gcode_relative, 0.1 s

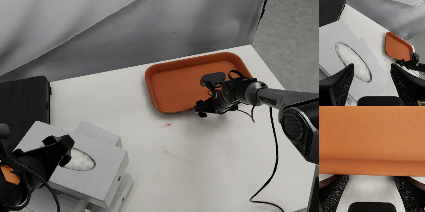R 465 -300 13, 38 -1 -93, -4 -100 -1, 80. L 299 151 279, 70 -33 -63, 8 -85 53, 65. Camera 29 18 733, 56 -17 -81, -28 -96 0

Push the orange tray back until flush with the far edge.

T1 G91 G1 X3.9 Y0.5 Z0.0 A-0.1 B0.0 C0.1 S80.5
T2 G91 G1 X-2.6 Y5.3 Z-2.6 A-2.4 B1.3 C3.0 S65.8
